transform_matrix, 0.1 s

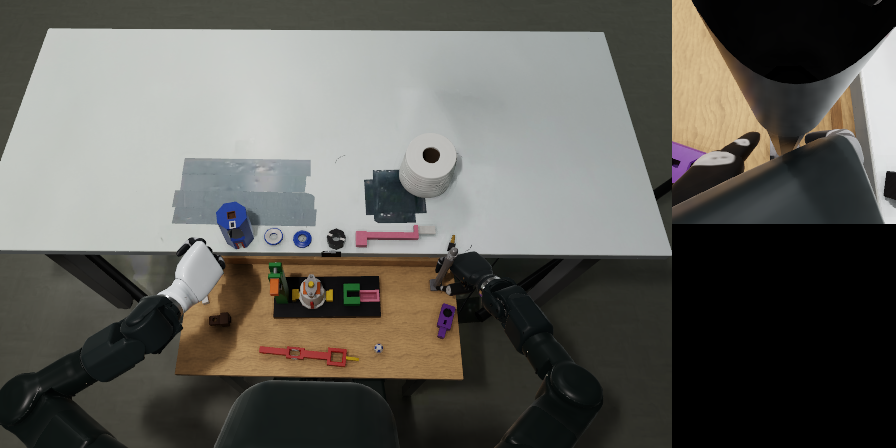R 508 -266 -17, -1 61 -79, 100 2 0, 35, tips -17 85 195, -10 135 187, -19 101 133, -40 110 125, -61 122 120. L 438 263 177, 26 23 -94, 67 -75 0, 23, tips 61 97 162, 52 155 157, 50 112 118, 72 114 107, 94 120 97. Camera 77 -37 1145, 44 2 -90, 5 -100 0
right matrix: -0.018 1.000 -0.010 0.508 0.794 0.021 0.608 -0.266 0.608 0.003 -0.794 -0.017; gripper: 0.035; thumb: -0.017 0.085 0.195; index: -0.010 0.135 0.187; middle: -0.019 0.101 0.133; ring: -0.040 0.110 0.125; little: -0.061 0.122 0.120
left matrix: 0.700 0.667 0.256 0.438 0.626 -0.745 0.228 0.263 0.343 0.001 -0.939 0.177; gripper: 0.023; thumb: 0.061 0.097 0.162; index: 0.052 0.155 0.157; middle: 0.050 0.112 0.118; ring: 0.072 0.114 0.107; little: 0.094 0.120 0.097

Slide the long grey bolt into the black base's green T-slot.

right matrix: -0.017 1.000 -0.009 0.508 0.790 0.019 0.613 -0.267 0.613 0.003 -0.790 -0.016; gripper: 0.000; thumb: -0.018 0.096 0.192; index: -0.010 0.128 0.185
left matrix: 0.700 0.666 0.258 0.438 0.626 -0.746 0.229 0.263 0.345 0.001 -0.939 0.177; gripper: 0.028; index: 0.052 0.154 0.157
